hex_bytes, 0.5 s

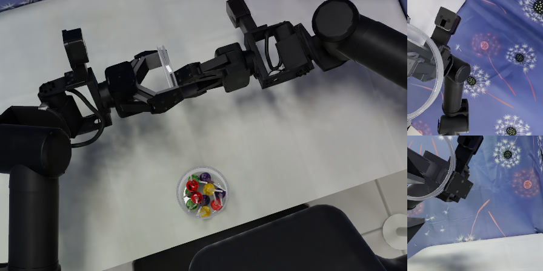R -42 915 244, -95 0 -32, 5 99 -15, 43. L -38 866 254, 95 1 31, 25 -62 -74, 104. Camera 1106, 0 99 17, 100 0 0

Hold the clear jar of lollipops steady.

6A391567D7B57954DD00073F8D276BAC96D168A2CF
